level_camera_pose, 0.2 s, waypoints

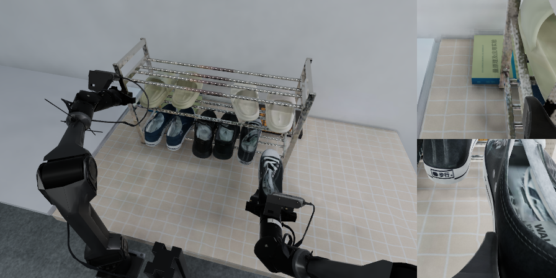R 200 651 339, 25 41 88, 96 -3 -26, 76. L -313 508 690, 22 48 85, 97 1 -26, 20. Camera 789, 0 74 67, 100 0 0
R550663335525541588596497474076 L422627423522548585597501474020

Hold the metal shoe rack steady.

R550663344527540588596496473035 L422627423522548585597501474000
